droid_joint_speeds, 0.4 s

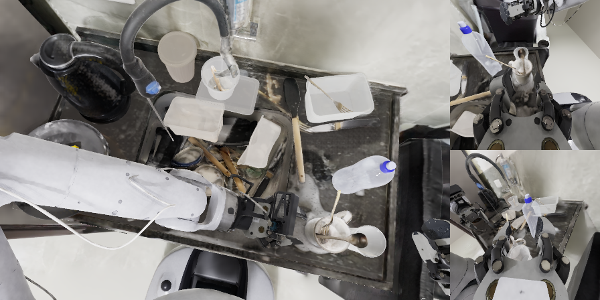R joints 12 43 -18 -125 1 -46 3, 310 -362 330, 78 63 -2, 60 -75 -29, 50. L joints 139 69 -134 -124 -7 -3 27, 262 -131 295, -2 -96 -29, -100 1 0, 39. Camera 245 19 859, 26 5 -96, 20 -98 0

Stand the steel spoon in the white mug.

[0.00, 0.00, 0.00, 0.00, 0.00, 0.00, 0.00, 0.58, 0.00, 0.00, 0.00, 0.01, 0.00, -0.01, 0.00, 0.67]
